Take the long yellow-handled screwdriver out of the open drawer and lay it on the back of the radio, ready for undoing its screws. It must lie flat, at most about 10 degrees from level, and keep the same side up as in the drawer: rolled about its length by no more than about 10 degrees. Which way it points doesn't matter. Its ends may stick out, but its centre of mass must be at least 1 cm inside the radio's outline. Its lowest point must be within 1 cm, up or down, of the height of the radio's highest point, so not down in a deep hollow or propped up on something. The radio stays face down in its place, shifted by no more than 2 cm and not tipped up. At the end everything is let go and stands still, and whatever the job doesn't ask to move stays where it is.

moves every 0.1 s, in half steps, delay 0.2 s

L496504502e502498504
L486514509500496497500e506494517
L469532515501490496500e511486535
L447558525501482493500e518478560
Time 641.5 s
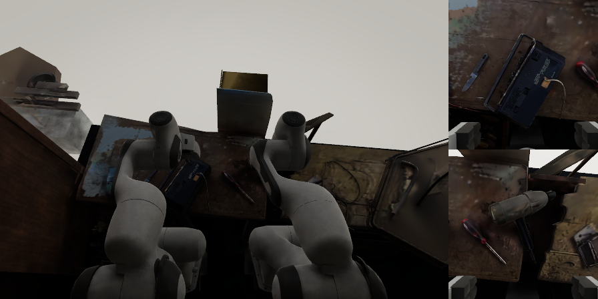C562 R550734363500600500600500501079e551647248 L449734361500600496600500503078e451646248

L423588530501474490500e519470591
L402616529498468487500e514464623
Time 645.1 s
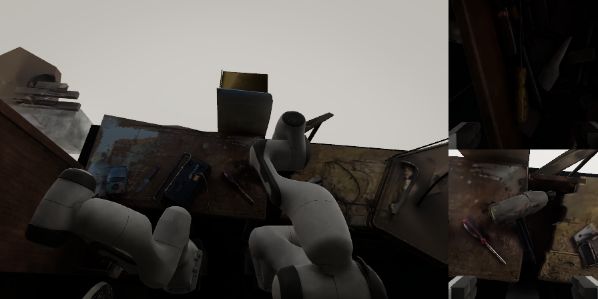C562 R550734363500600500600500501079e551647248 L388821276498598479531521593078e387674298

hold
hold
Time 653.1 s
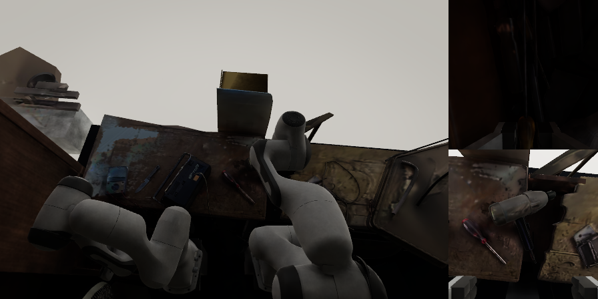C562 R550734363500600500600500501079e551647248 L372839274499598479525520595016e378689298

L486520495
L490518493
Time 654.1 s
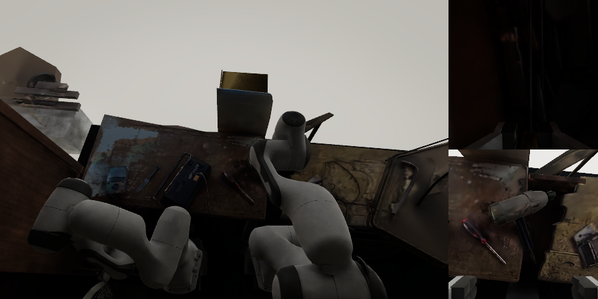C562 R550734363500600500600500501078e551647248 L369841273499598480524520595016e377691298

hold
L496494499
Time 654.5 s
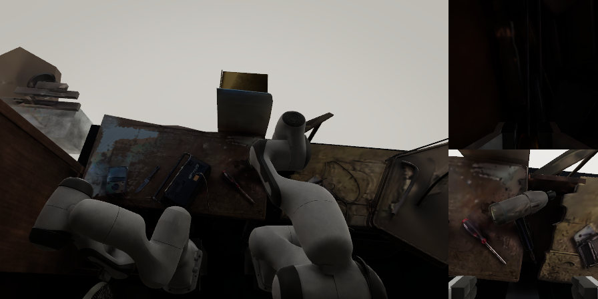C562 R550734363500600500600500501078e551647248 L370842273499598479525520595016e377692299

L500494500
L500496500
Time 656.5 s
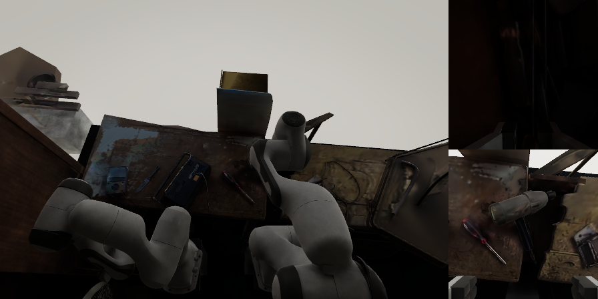C562 R550734363500600500600500501078e551647248 L370842272499598479524521595016e377693298

L494526503
L493526505
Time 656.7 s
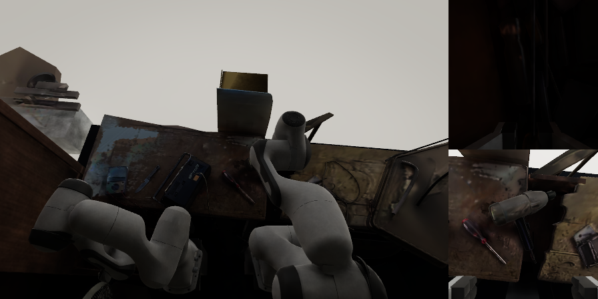C562 R550734363500600500600500501078e551647248 L370842272499598479524521595016e376693298

L493524505
L494524503
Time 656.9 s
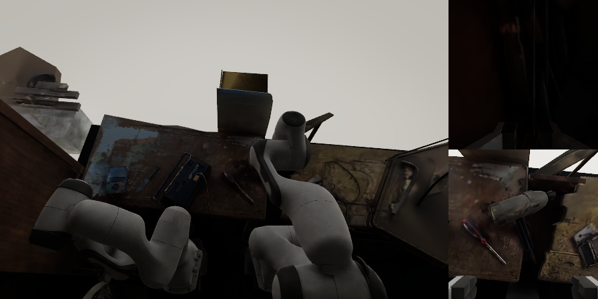C562 R550734363500600500600500501078e551647248 L370843272499598479524521595016e376694298

L496518502
L497510500
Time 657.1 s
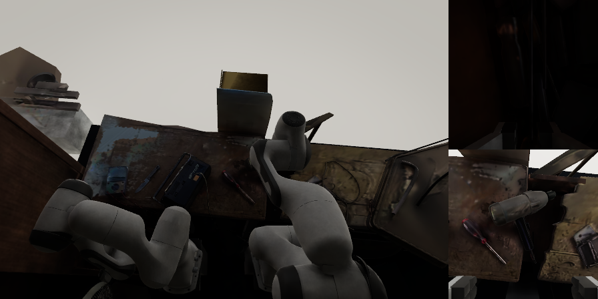C562 R550734363500600500600500501078e551647248 L369844273499598479524520595016e376695298

L499506499
L500506500
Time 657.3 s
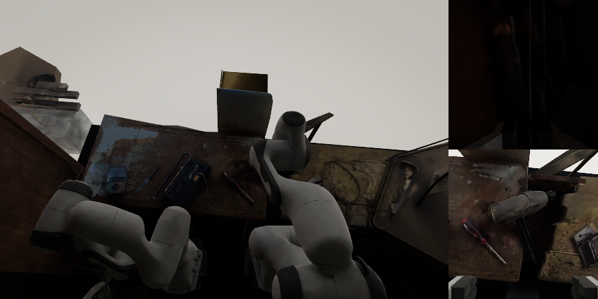C562 R550734363500600500600500501078e551647248 L369845273498598479524521595016e375696298

L500506500
L501504499
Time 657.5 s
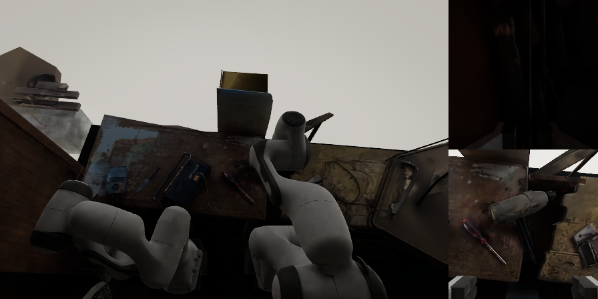C562 R550734363500600500600500501078e551647248 L369845273498598479524521595016e375696298

L500500497501500499500
L498502496504500498494
L498502493504498498494
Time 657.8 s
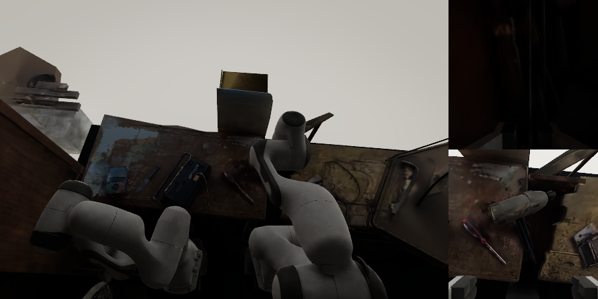C562 R550734363500600500600500501078e551647248 L369845273498598479524520595016e375696297

L500502492
L500500492503496497500
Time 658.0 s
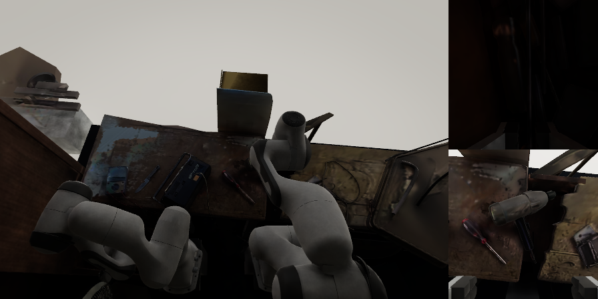C562 R550734363500600500600500501078e551647248 L369845272498598480524519595006e375696296

L500502494
L501502496500496497500
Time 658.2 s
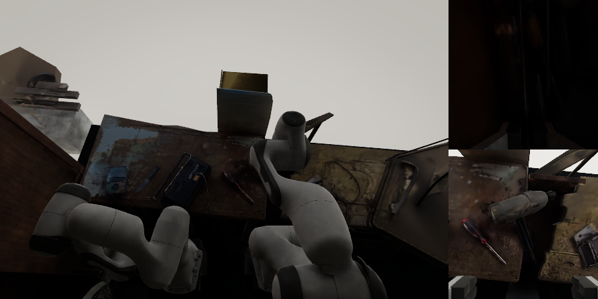C562 R550734363500600500600500501078e551647248 L369845272498598481524519595009e375696295

L500502494
L500502494
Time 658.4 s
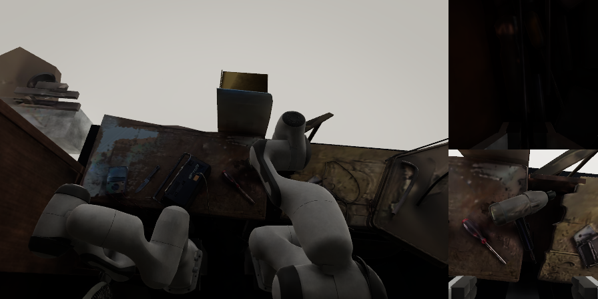C562 R550734363500600500600500501078e551647248 L369845272498598481523519595009e375696295

L500502494
L501502496
L500502494
L501502496
L500502494
L500502494
L499500499
L497496500498494496500
L490496502498492496500
L485496502498492496500
L480496504500490494500
L477498504497490494500
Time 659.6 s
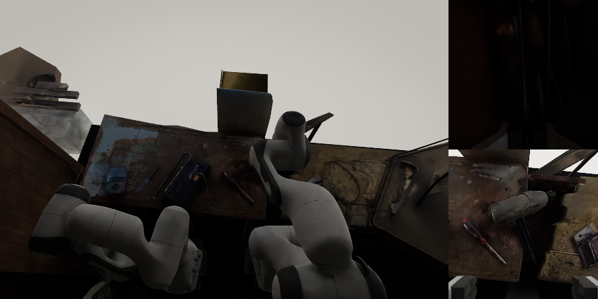C562 R550734363500600500600500501078e551647248 L368845272498598482523518596009e375696294

L475498504497490494500
L472498504496492496500
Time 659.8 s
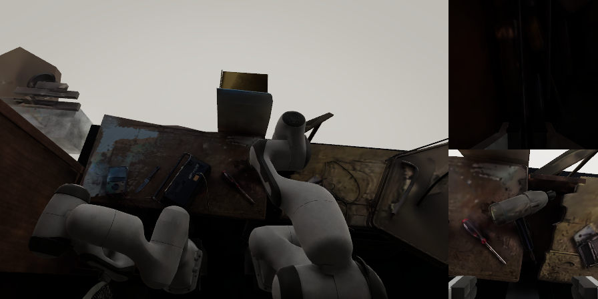C562 R550734363500600500600500501078e551647248 L368846272499598482522518596009e375696295

L470500503497494497500
L469502504497494500500
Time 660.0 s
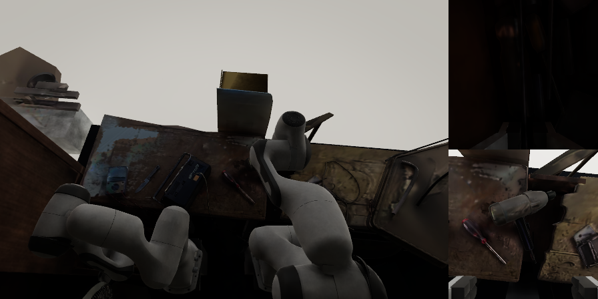C562 R550734363500600500600500501078e551647248 L368846272501598482521518596009e375695295

L469502504497494500500
L470502503497494500500
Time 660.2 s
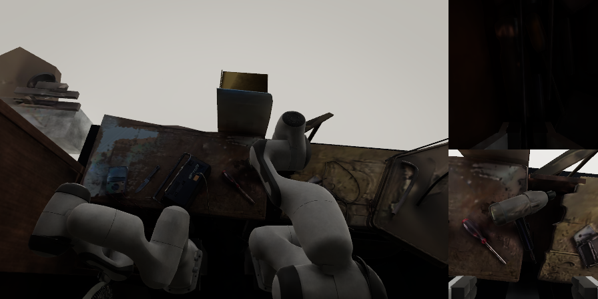C562 R550734363500600500600500501078e551647248 L368846272501598482521518596009e375695295

L470502503497494500500
L470502503497494500500
L469502504497494500500
L470502503497494500500
L470502503497494500500
L470502503497494500500
L483504501497494500491
L496508496500494500491
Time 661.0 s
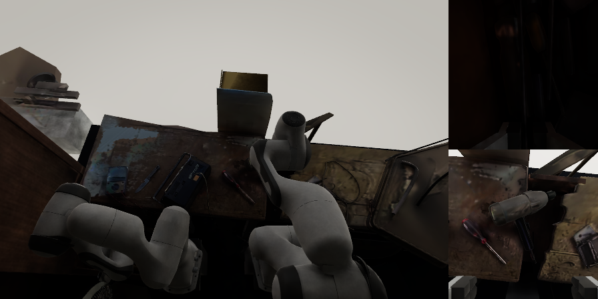C562 R550734363500600500600500501078e551647248 L368846272501598482521518596009e375695295

L500500500500500500500
L500500500
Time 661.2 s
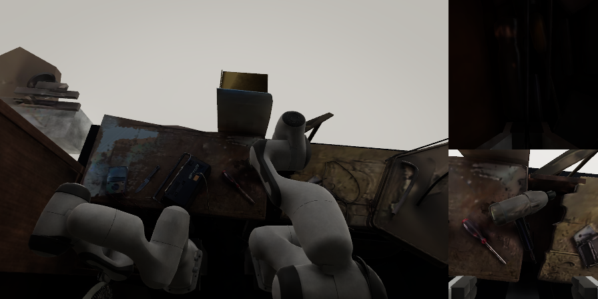C562 R550734363500600500600500501078e551647248 L368846272501598482521518596003e375695295

hold
hold
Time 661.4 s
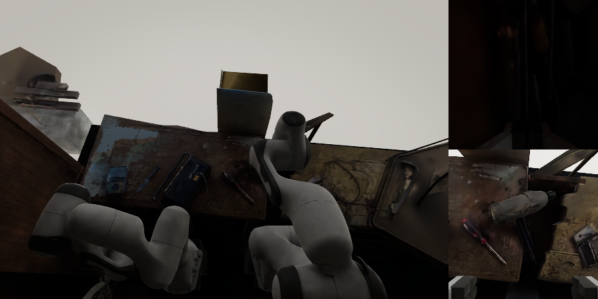C562 R550734363500600500600500501078e551647248 L368846272501598482521518596003e375695295

L503498503500496500497
L504496504500492500497
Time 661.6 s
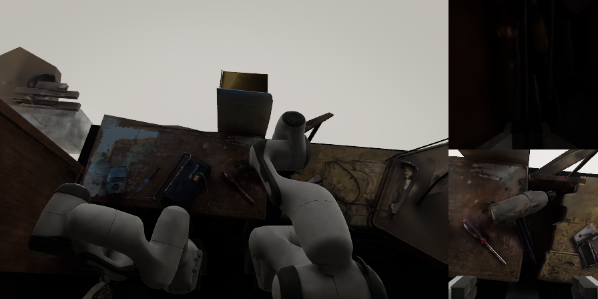C562 R550734363500600500600500501078e551647248 L368846272501598482521518596003e375695295

L506494508500488500497
L506490511500482500497
L506470517500484500497
L506448522500488500497
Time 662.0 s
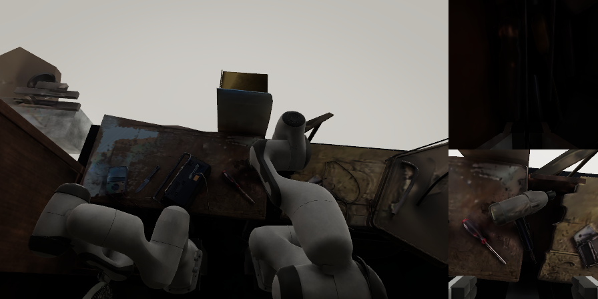C562 R550734363500600500600500501078e551647248 L368846272501598482519518597003e375695295

L508406538500492497497
L510366553500496497497
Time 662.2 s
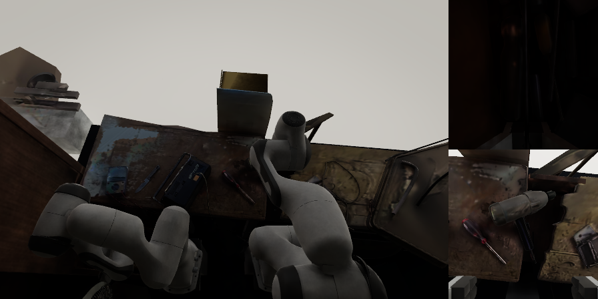C562 R550734363500600500600500501078e551647248 L368845272501598482517518597003e375695295

L517332567500500497497
L522352553
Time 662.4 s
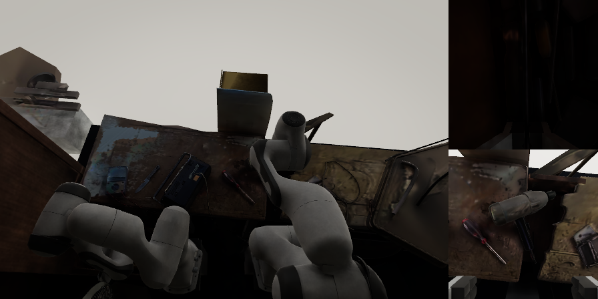C562 R550734363500600500600500501078e551647248 L367842274500598482516518597003e377691297

L532344548500502497497
L537342540501502496497
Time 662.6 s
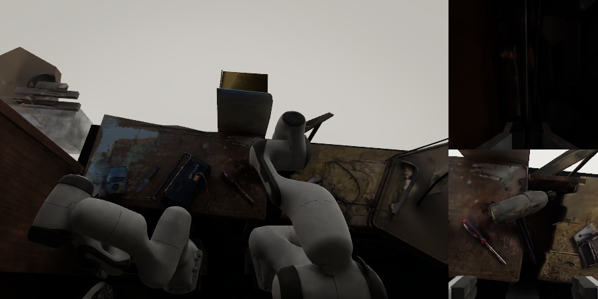C562 R550734363500600500600500501078e551647248 L365833279499598481518518597003e383683302

L537332537500504494497
L537362531
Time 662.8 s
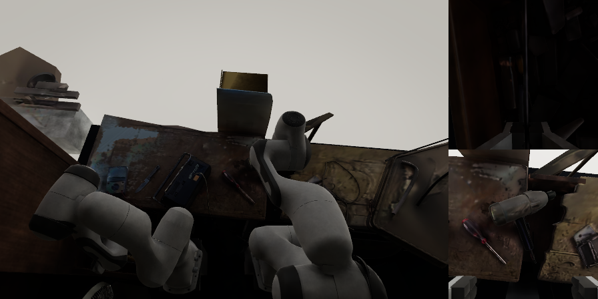C562 R550734363500600500600500501078e551647248 L365825282499598481520519596003e390674306

L541400530504500496497
L548442525507496495497
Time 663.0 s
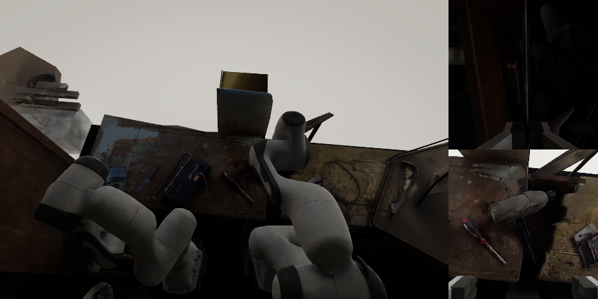C562 R550734363500600500600500501078e551647248 L364818283499598479522521595003e396668309

L547470508505494494497
L541478500505492494497
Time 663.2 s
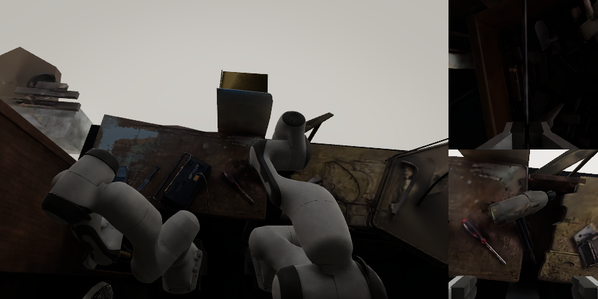C562 R550734363500600500600500501078e551647248 L364811286498598479524521595003e404662311

L535480500505492494497
L528478505506494497497
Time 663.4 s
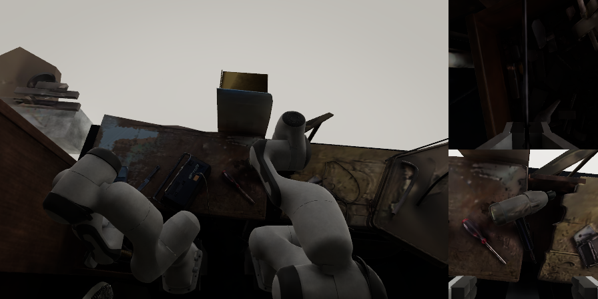C562 R550734363500600500600500501078e551647248 L366811285499598479523521595003e405661311

L517478511506498500497
L506480514
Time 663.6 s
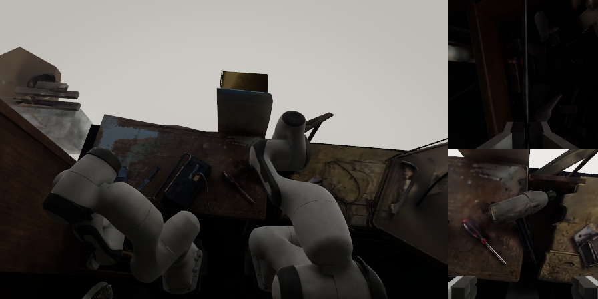C562 R550734363500600500600500501078e551647248 L369811284501598479521520596003e406661310

L500486511
L495492506
